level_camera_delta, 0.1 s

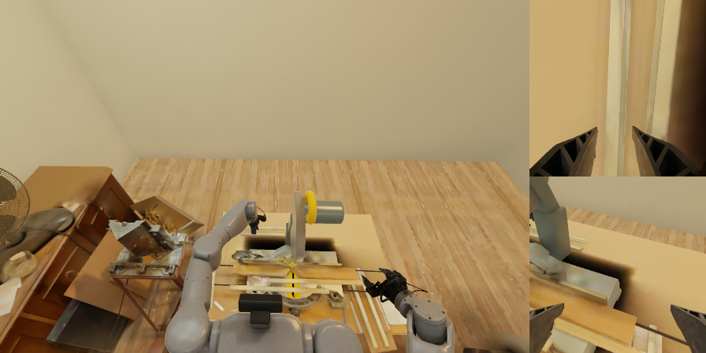R 403 940 316, -23 60 77, 95 -2 30, 78. L -74 1194 669, 15 97 20, 5 19 -98, 25. Camera 1239, -1 75 66, 100 2 0

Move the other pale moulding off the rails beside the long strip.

L460461504497483496499
